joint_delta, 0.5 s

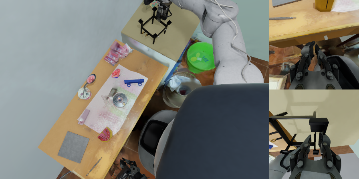R joints -16 -19 14 -41 -2 -11 75, 362 -682 184, 4 -1 -100, -32 -95 0, 25. L joints 49 -38 39 -107 -9 48 71, 202 206 68, 85 -24 -46, -28 -96 -1, 0. Camera 228 -7 972, 10 -22 -97, -90 -43 0

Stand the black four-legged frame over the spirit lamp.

R486489497517505493484475 L511507491496511500488500
